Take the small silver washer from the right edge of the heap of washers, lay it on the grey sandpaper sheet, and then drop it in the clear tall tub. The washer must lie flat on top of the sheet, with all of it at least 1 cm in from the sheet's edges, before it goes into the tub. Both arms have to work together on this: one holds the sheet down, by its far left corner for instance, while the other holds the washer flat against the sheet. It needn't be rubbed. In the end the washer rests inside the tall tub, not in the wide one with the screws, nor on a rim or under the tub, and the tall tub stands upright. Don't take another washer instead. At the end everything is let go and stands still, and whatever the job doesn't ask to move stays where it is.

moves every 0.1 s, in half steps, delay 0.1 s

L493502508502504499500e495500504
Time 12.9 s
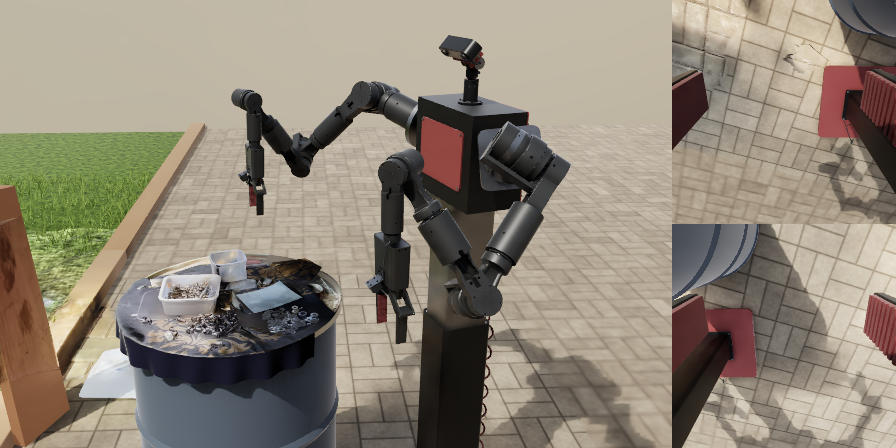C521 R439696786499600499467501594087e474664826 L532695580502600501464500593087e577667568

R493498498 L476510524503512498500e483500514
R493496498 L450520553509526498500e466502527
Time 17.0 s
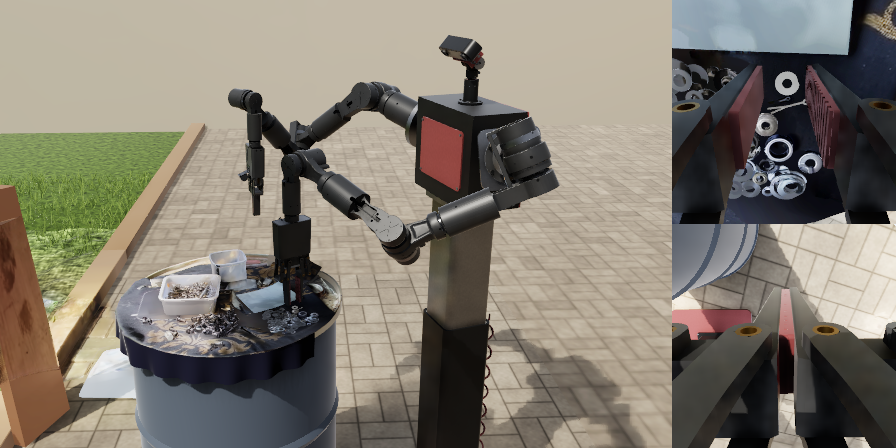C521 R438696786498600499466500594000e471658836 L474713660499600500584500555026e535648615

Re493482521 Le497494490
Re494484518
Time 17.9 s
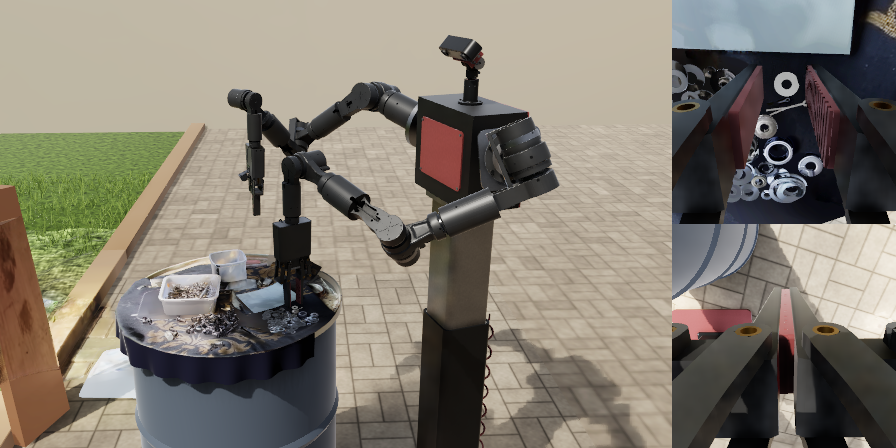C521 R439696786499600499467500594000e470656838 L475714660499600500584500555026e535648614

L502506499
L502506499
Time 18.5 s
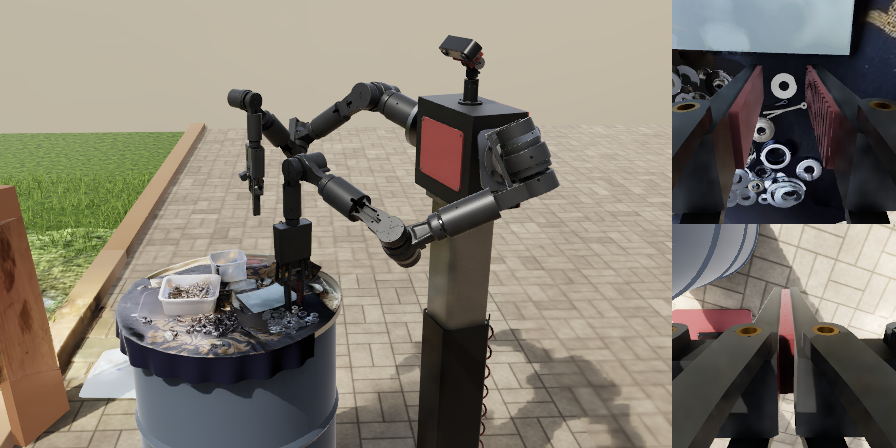C521 R439696786499600499467500594000e470656838 L475716660500600500584500555026e535648613

L500506500
L502506499e500496490
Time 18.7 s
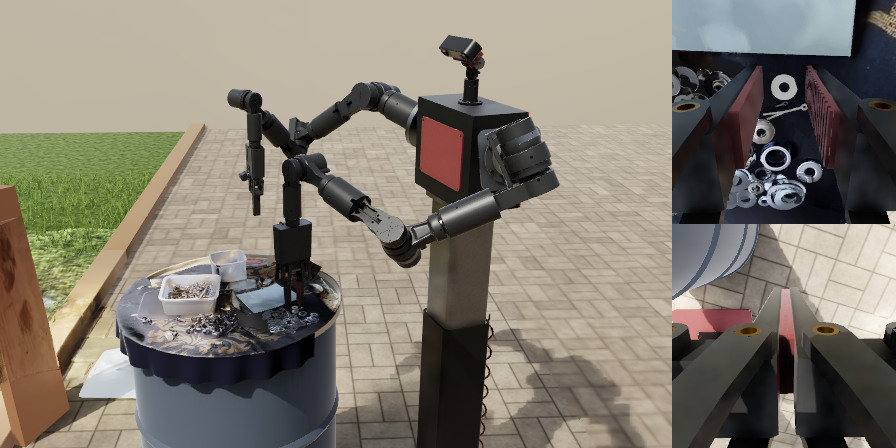C521 R439696786499600499467500594000e470656838 L475716660499600501584500555026e536648613

L502504499e497494490
hold
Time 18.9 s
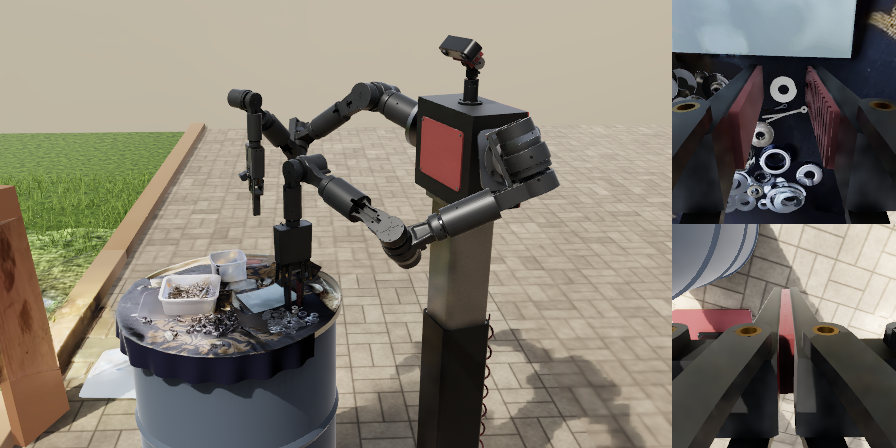C521 R439696786499600499467500594000e470656838 L475717660499600500584501555026e535648613

hold
hold
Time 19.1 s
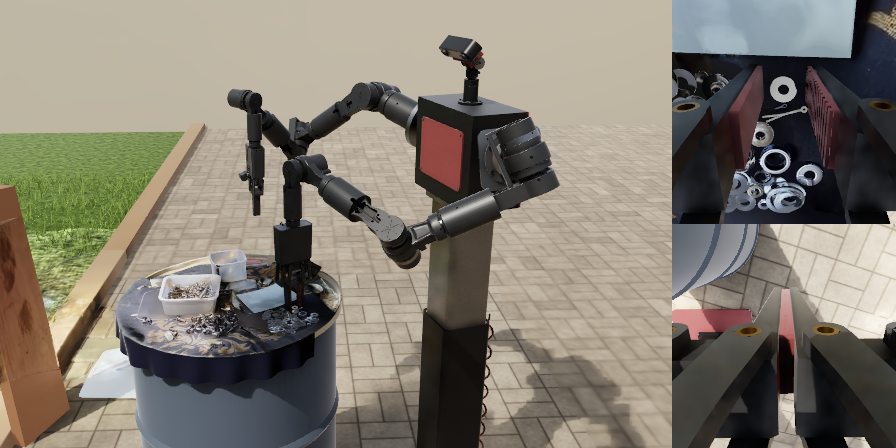C521 R439696786499600499467500594000e470656838 L475717660499600500584501555026e535648612

hold
L500502500500498500495
L500500500500500500495
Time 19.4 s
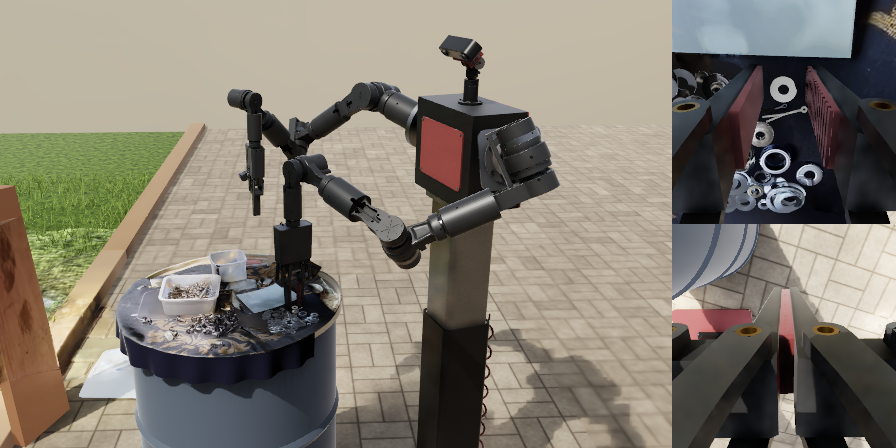C521 R439696786499600499467500594000e470656838 L475717660499600500584501555026e535648612

L500500500500500500495
L500502500500500500495
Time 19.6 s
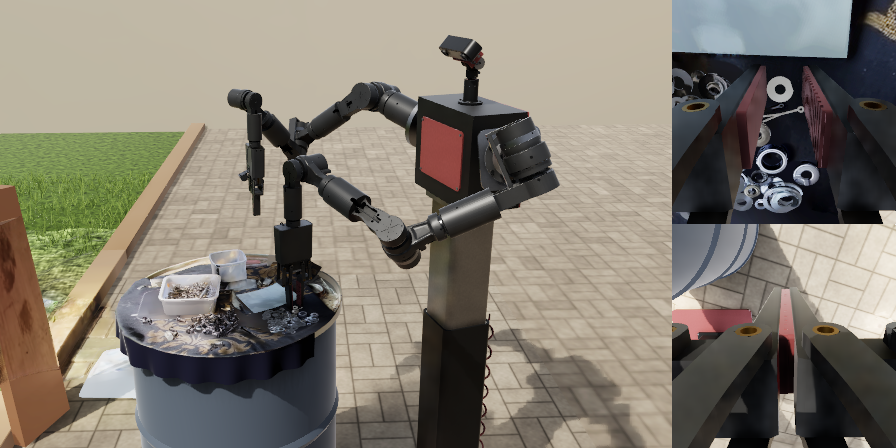C521 R439696786499600499467500594000e470656838 L475717661500600501584500555022e535648612

L499502498500500500495
L499500498500500500495
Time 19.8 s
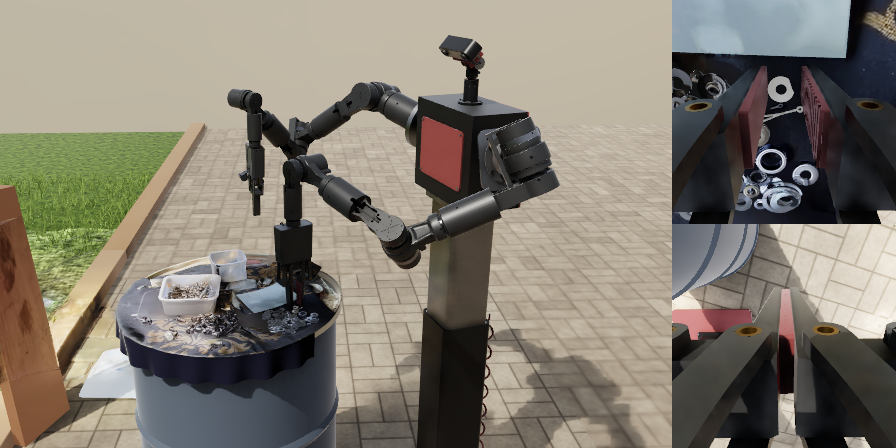C521 R439696786499600499467500594000e470656838 L476717661500600501584500555020e535648612

L498498497500500500495
L499498498500500500495
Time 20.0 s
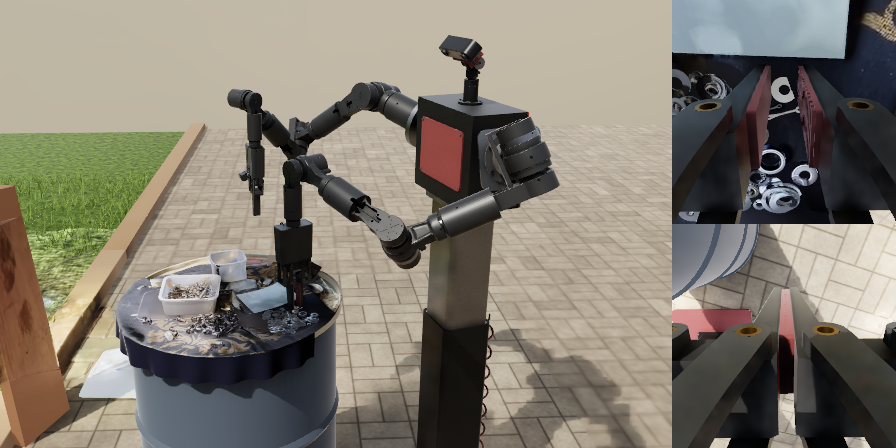C521 R439696786499600499467500594000e470656838 L476717661500600501584500555016e535648612

L499498498500500500495
L500500500500500500495
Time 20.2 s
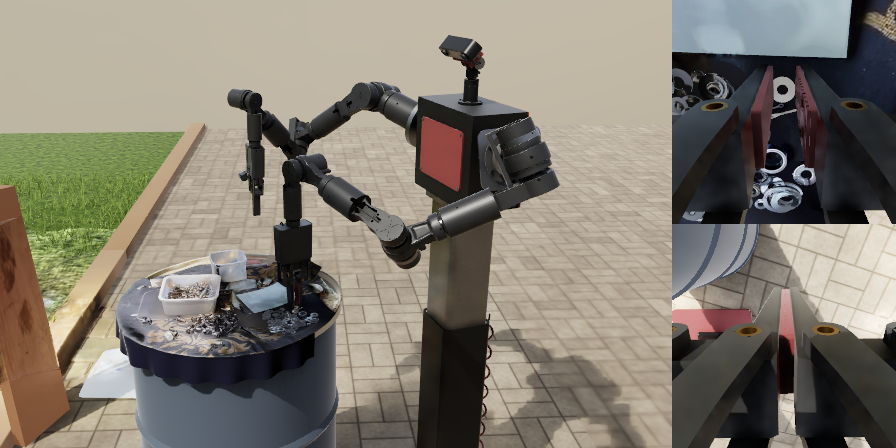C521 R439696786499600499467500594000e470656838 L475716661500600501584500555013e535648612

L500500500500500500495
L500500500500500500495
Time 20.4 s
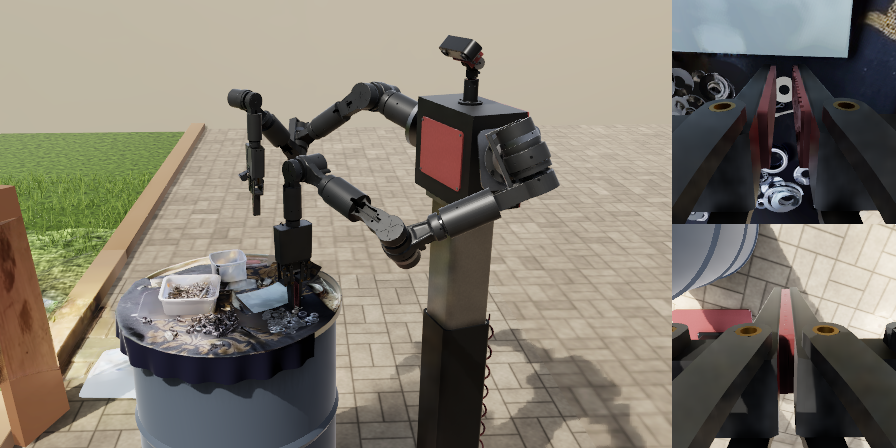C521 R439696786499600499467500594000e470656838 L475716661500600501584500555010e535648612

L500500503500500500495
L500500500500500500495
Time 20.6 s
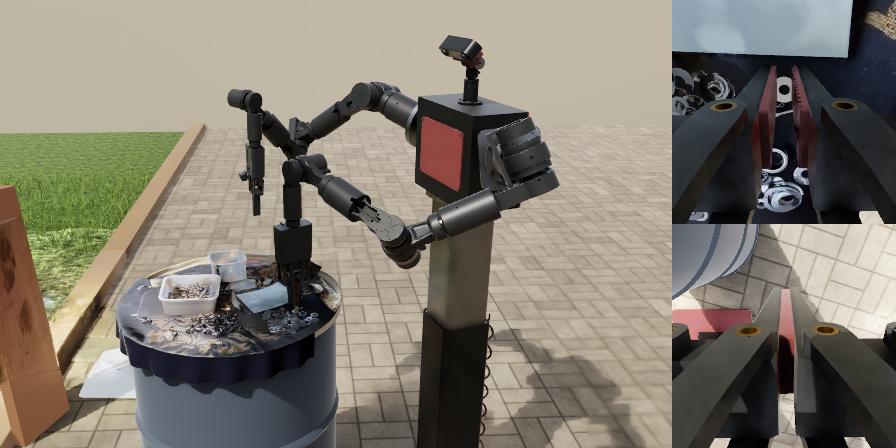C521 R439696786499600499467500594000e470656838 L475716661500600501584500555009e535648612

L500500500500500500508
hold
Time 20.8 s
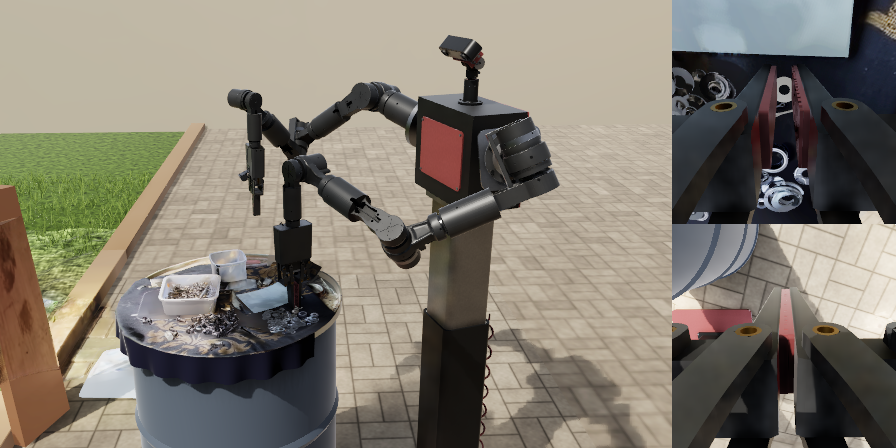C521 R439696786499600499467500594000e470656838 L475716661500600501584500555009e535648612

hold
hold
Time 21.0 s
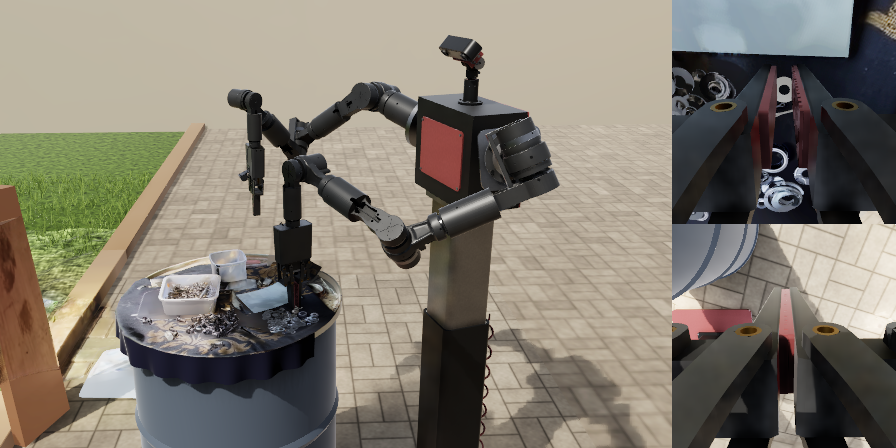C521 R439696786499600499467500594000e470656838 L475716661500600501584500555009e535648612

hold
L500488500
L500476500
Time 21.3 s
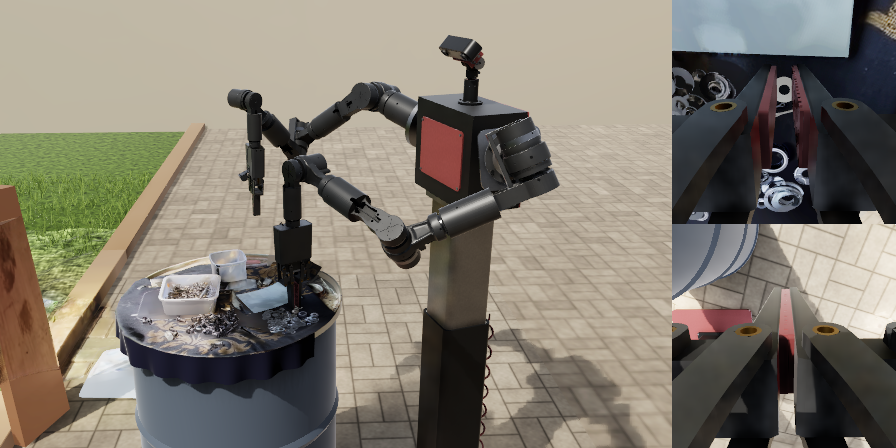C521 R439696786499600499467500594000e470656838 L475716660500600501584500555009e535647612

L500470500
L498470501
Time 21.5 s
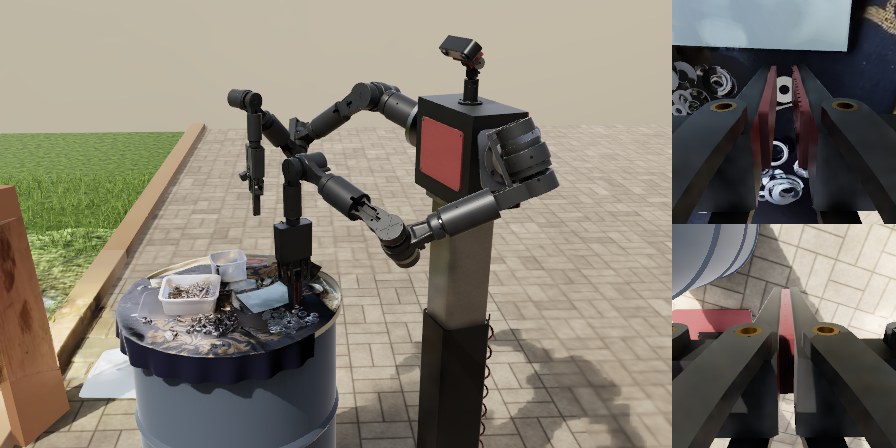C521 R439696786499600499467500594000e470656838 L476715660500600500584500555009e535647612

L498480501
L500492500
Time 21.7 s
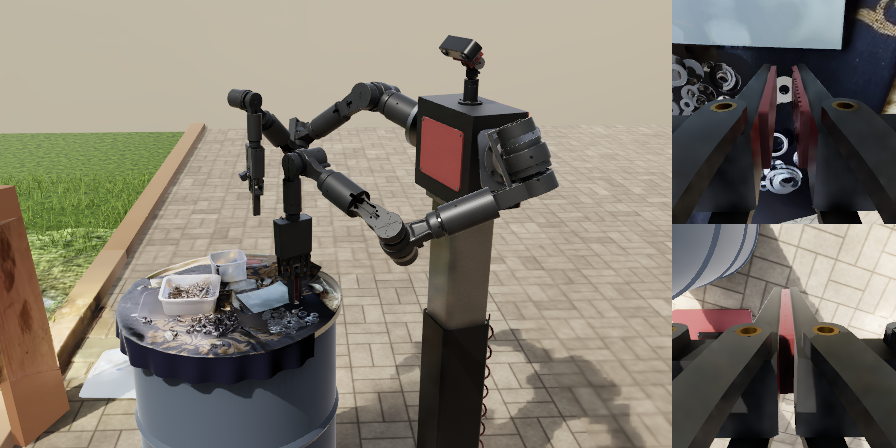C521 R439696786499600499467500594000e470656838 L476712660500600500584500555009e534646612

hold
hold
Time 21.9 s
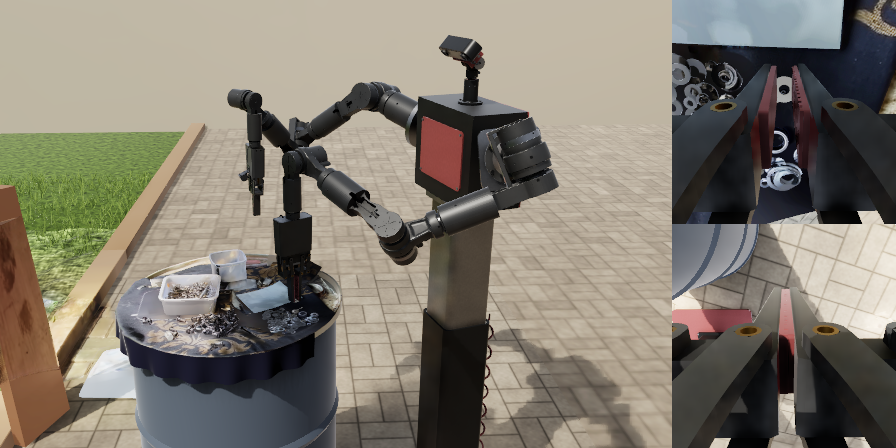C521 R439696786499600499467500594000e470656838 L475711660500600500584500555009e534645612

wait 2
R500504487497496500500e501502494
R499514454493482501500e503510485
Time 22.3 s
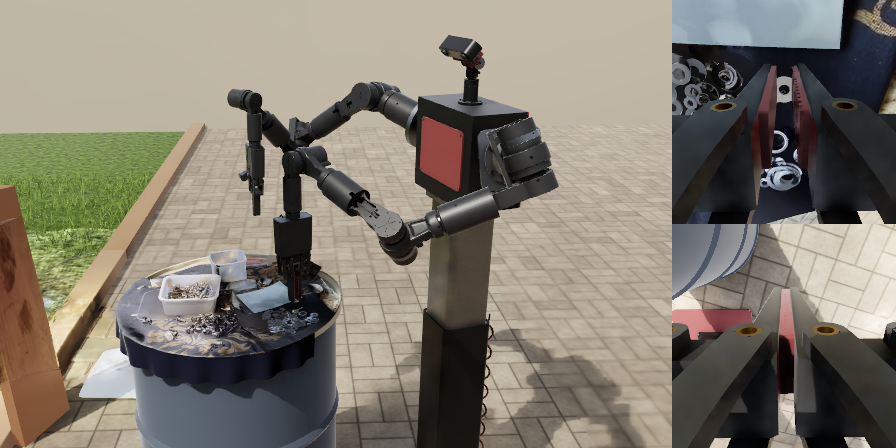C521 R439696785499600499466501594000e470656838 L475711660500600500584500555009e534645612

R500528410485466504500e508518471
R504536367478452507500e512526457
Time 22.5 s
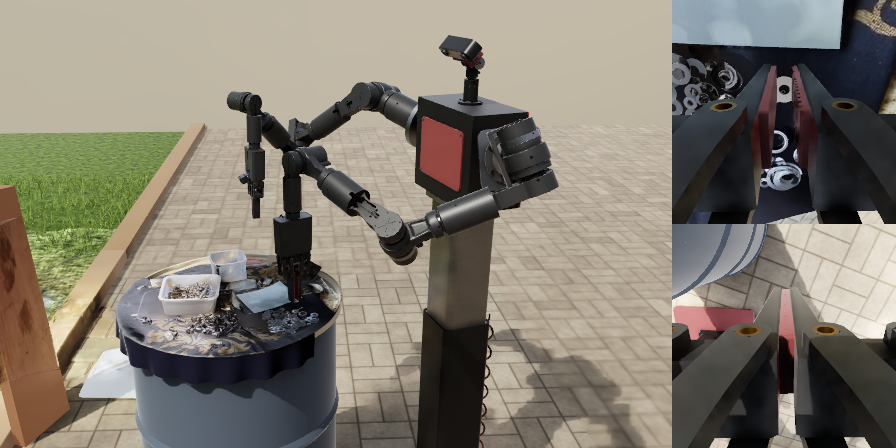C521 R438698779498600495458503591000e471657836 L475711660500600500584500555009e534645612

R515538332472440510500e515532445
R528532304470432514500e519532434
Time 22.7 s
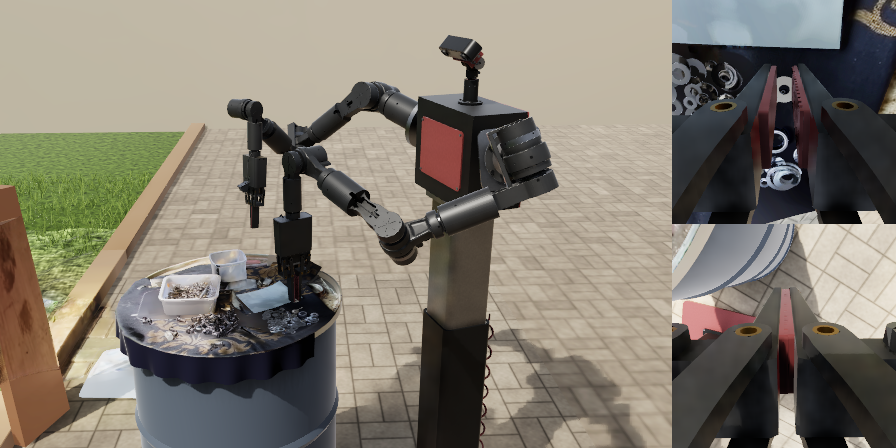C521 R439702765497599486441509580000e472660832 L475711660500600500584500555009e534645612

R545522287468428518500e521530427
R562510282465426520500e523526426
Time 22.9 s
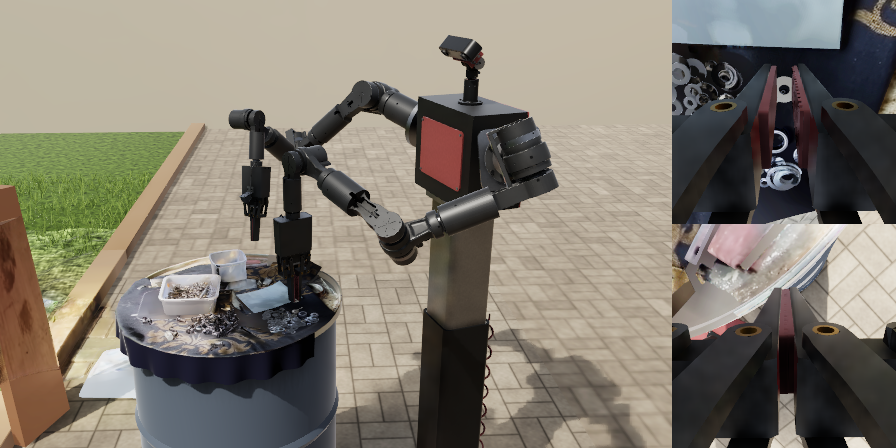C521 R442705744496597474421513561000e474663825 L475711660500600500584500555009e534645612

R573496291466430522500e522522429
R578486312469440522500e522518434
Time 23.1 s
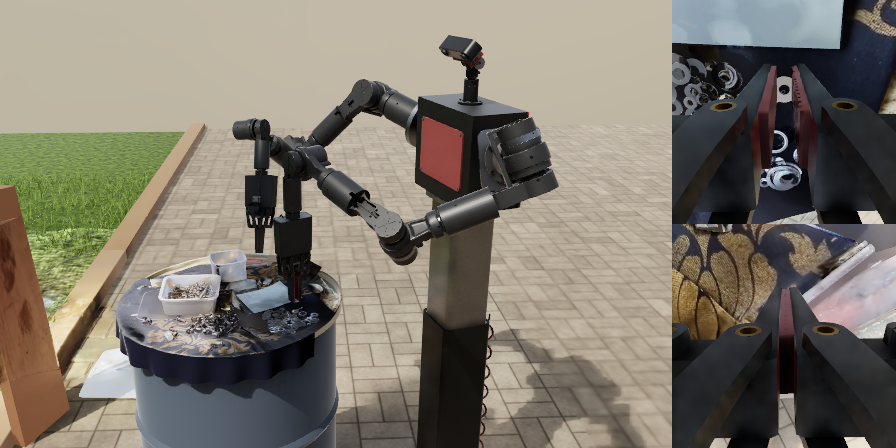C521 R450705717498591459405511529000e477666816 L475711660500600500584500555009e534645612

R576480339472448522500e521514443
R565480379478460517500e516508456
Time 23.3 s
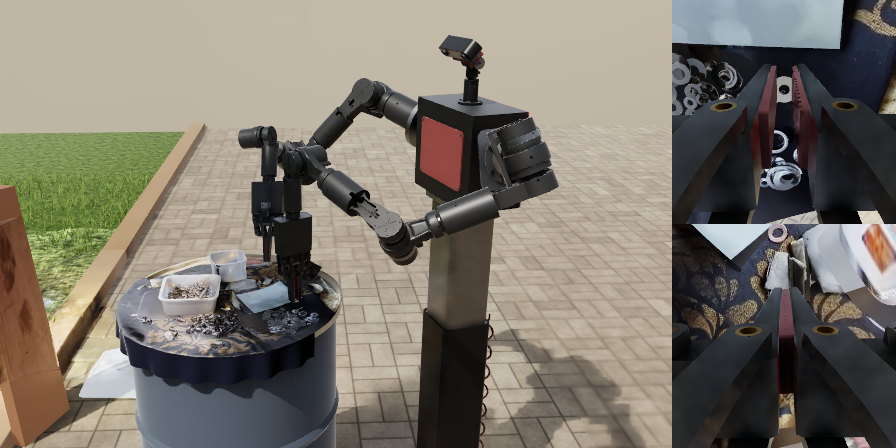C521 R455704704499587451401507514000e478667812 L475711660500600500584500555009e534645612

R542486428487478510500e509504473
R518492471495492504500e503502488
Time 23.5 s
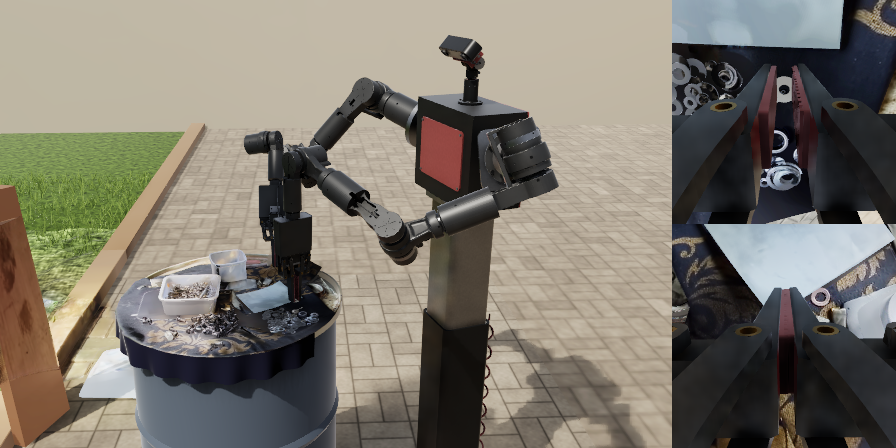C521 R461702694501584446400502501000e480668808 L475711660500600500584500555009e534645612

R505498493
hold
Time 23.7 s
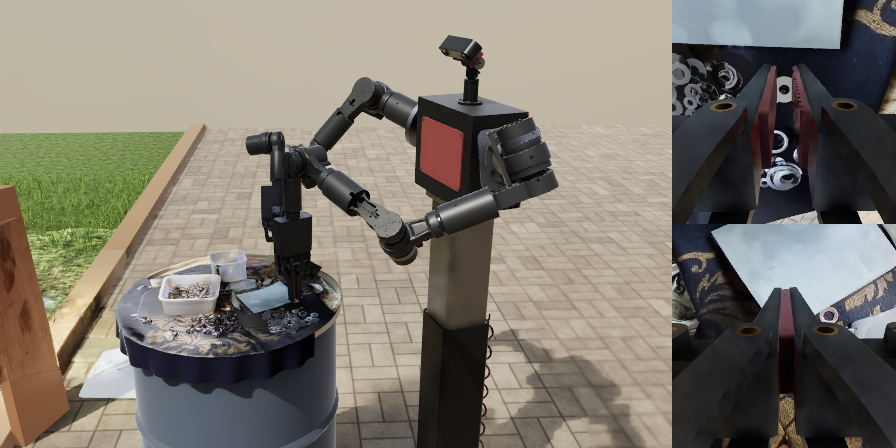C521 R463701691501583445400501499000e480668807 L475711660500600500584500555009e534645612

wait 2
R499508493 L493500508
R500518484 L490500516
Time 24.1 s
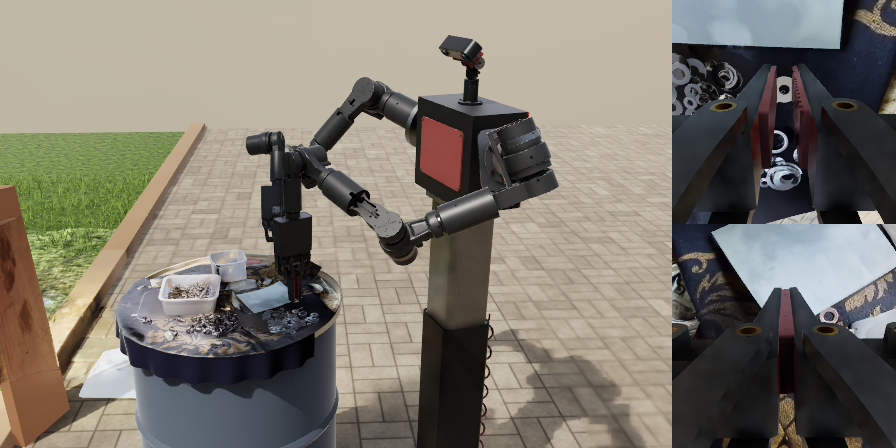C521 R463702691501583444400501499000e480668807 L475711660500600500583500555009e534645612

R501514489 L492498512
R500514487 L490498513
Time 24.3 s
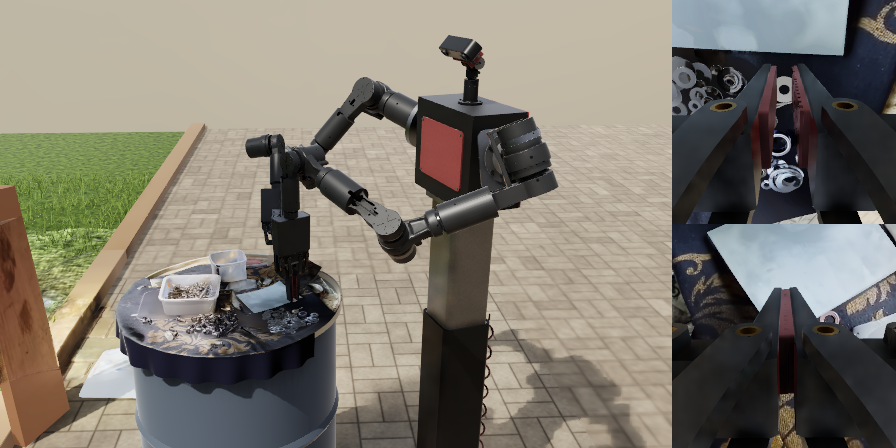C521 R463703690501583445400501499000e481669806 L474711661500600500583500556009e533644613

R499518483 L488500517
R503514488 L491498515
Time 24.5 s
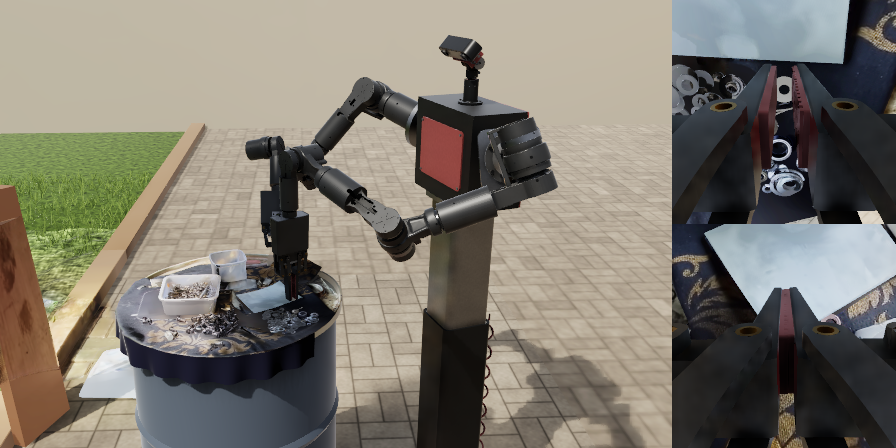C521 R462705688501583444400501499000e481669805 L473711662500600500583500556009e533643615

R501514489 L492498512
R500514487 L490500513
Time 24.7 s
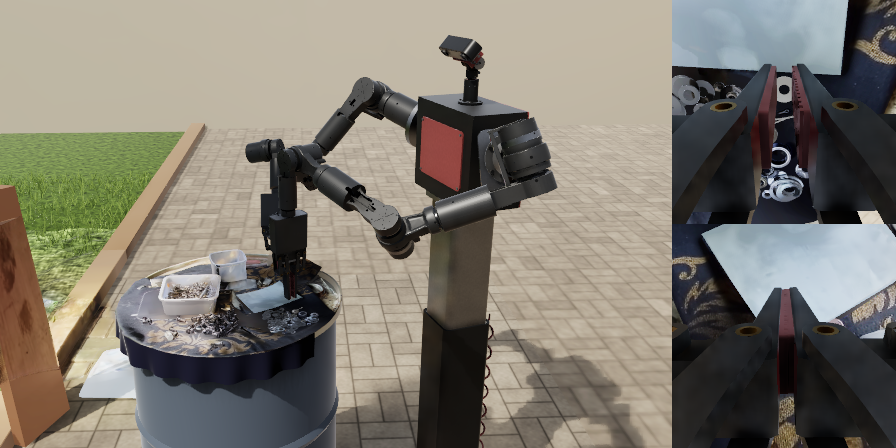C521 R463706687501583444400501499000e482669805 L472711663500600500583500556009e532643616

R502514486 L491500515
R501514489 L493500513
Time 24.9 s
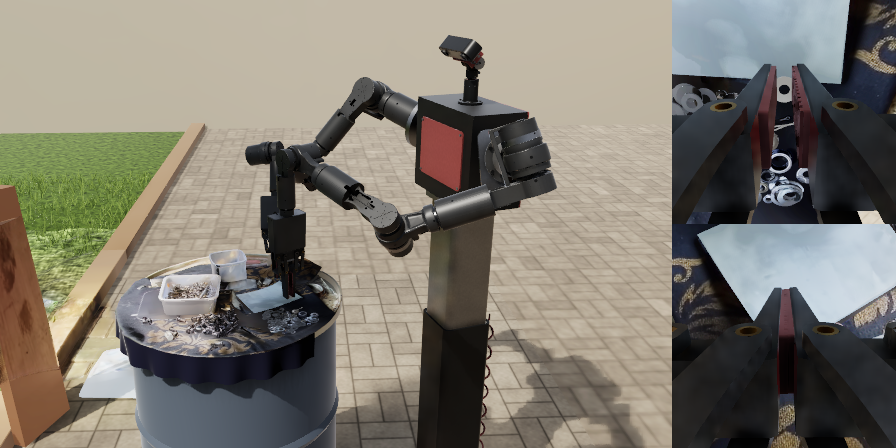C521 R463708686501583444400501499000e482670804 L471711665500600500583500556009e532642618

R501516492 L492500512e492484503
R501516494 L493500511e494484502
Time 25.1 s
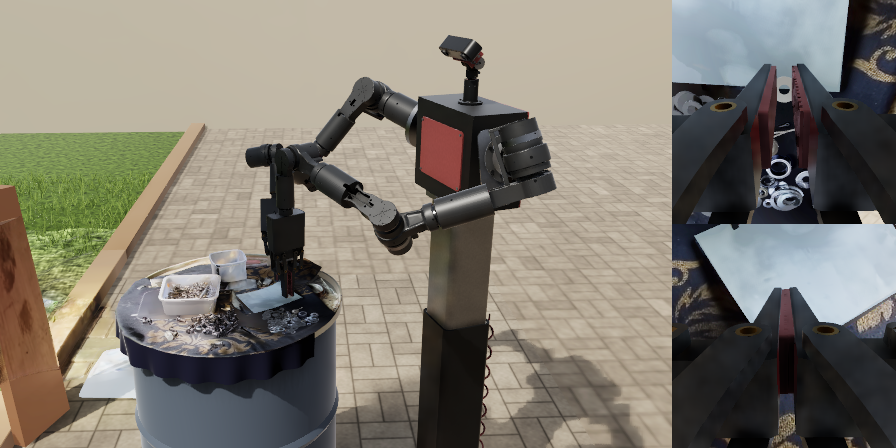C521 R463709685501583444400501499000e483670803 L471711666500600500583500556009e531641619

R501514494 L493500508
R500512497 L492504506
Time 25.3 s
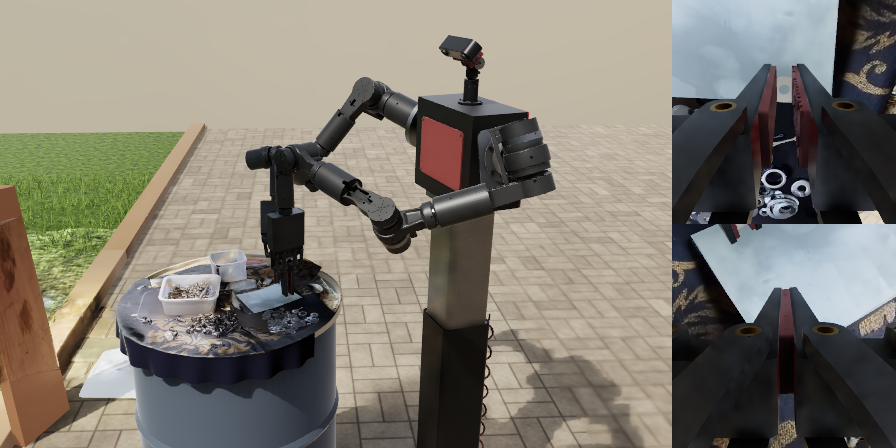C521 R463710684501583444400501499000e483670803 L470711668500600501583499555009e531639620

R500512500 L495508507
R500512500 L497508505
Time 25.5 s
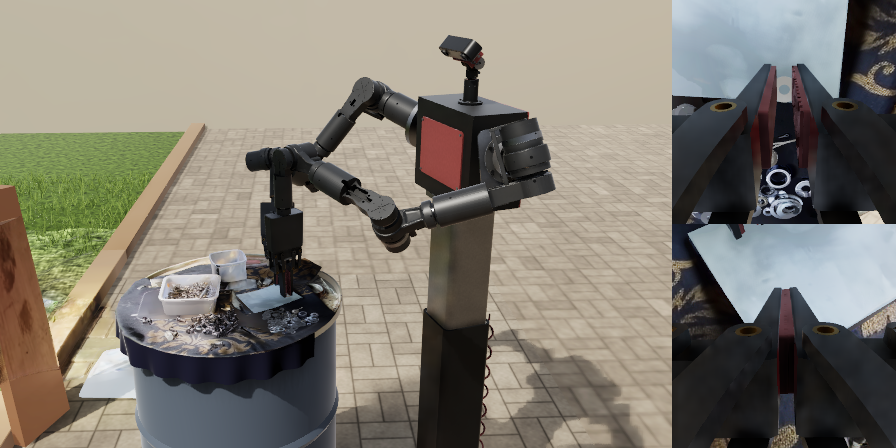C521 R462712684501583444400501499000e484671803 L469711668500600501583499556009e530639620

R500510500 L497506505
R502508499 L498506504
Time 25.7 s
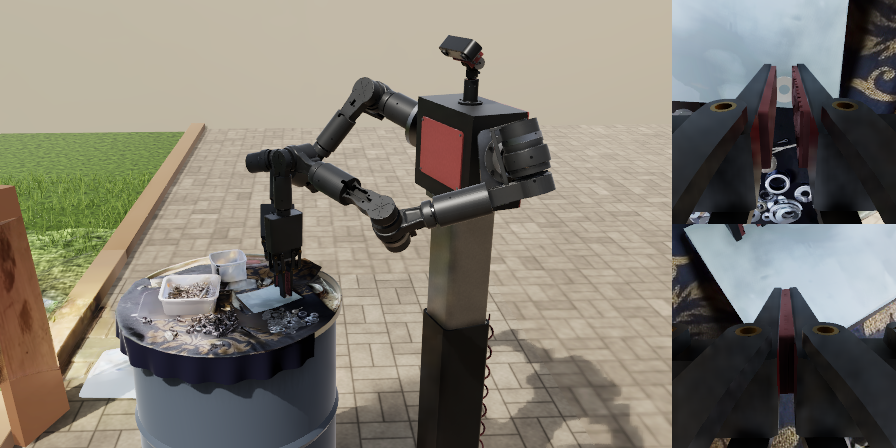C521 R462713684501583444400501499000e484671803 L469712668500600501583499556009e530639621

R500506500 L497504502
R500506500 L498506501e498492491
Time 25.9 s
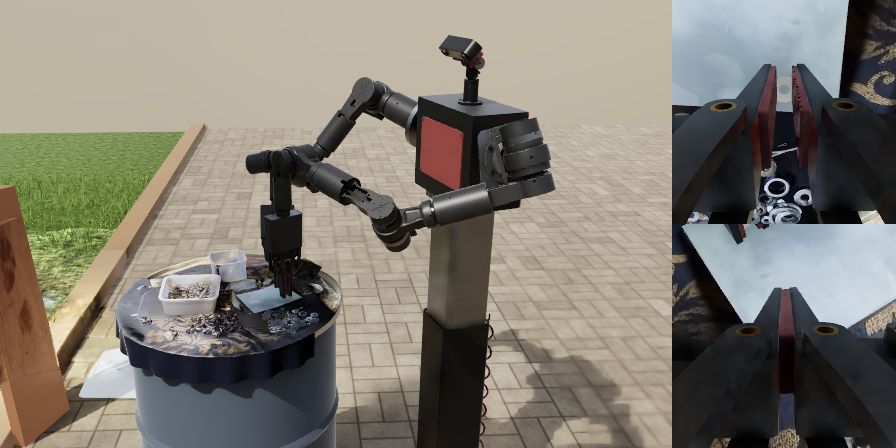C521 R462713684501583444400501499000e484671803 L469713669500600501583499556009e530639621

R500506500 L500506500e497492490
R501506502 L500506500
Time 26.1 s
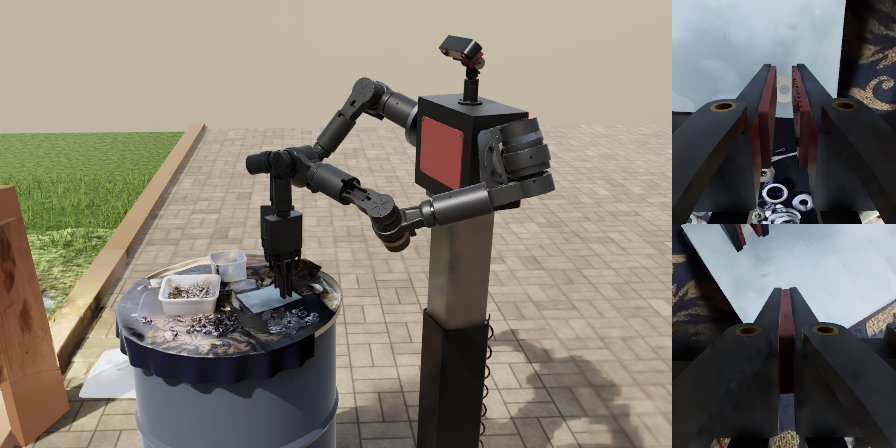C521 R462713683501583444400501499000e484671804 L469714670501600501583499555009e530638621

R501506502 L499504498
R501508502 L500506500
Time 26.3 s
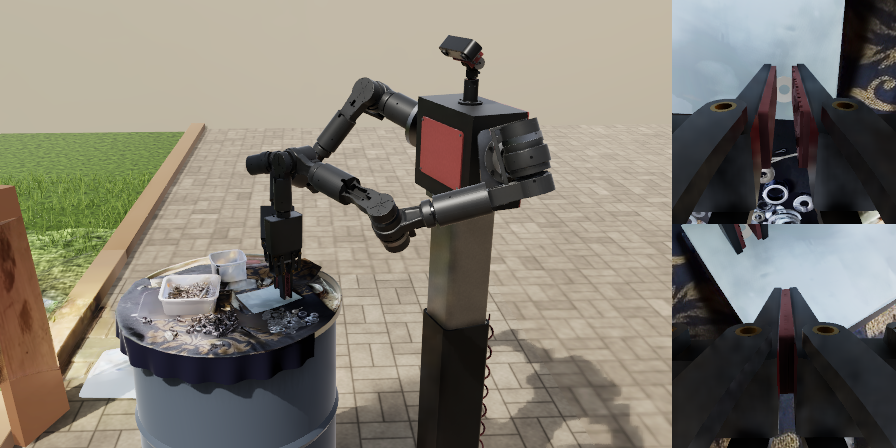C521 R462714683501582443400501499000e485671804 L469714670500600501583499555009e530638621

R501508502 L500506500
R501508502 L499506498
